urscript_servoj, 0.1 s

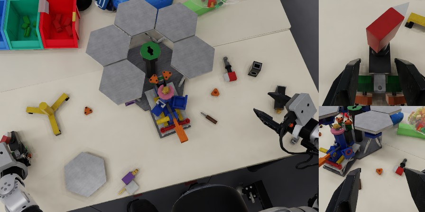R joints 0 -56 -50 -31 50 67 45, 264 -227 206, 78 51 -37, 55 -84 0, 52. L joints -31 67 -23 52 -65 13 -23, 335 432 39, 82 16 -55, 20 -98 0, 42. Camera 83 70 929, 30 -7 -95, -22 -98 0
servoj([-0.0065, -0.9833, -0.8809, -0.5487, 0.8708, 1.1636, 0.7920]) # right
rq_move(94) # right
servoj([-0.5337, 1.1706, -0.3957, 0.9038, -1.1365, 0.2208, -0.4042]) # left
rq_move(125) # left

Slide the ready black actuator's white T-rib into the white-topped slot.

rq_move(96) # right
servoj([-0.6289, 1.1095, -0.4387, 1.0379, -1.0698, 0.1945, -0.4557]) # left
rq_move(144) # left
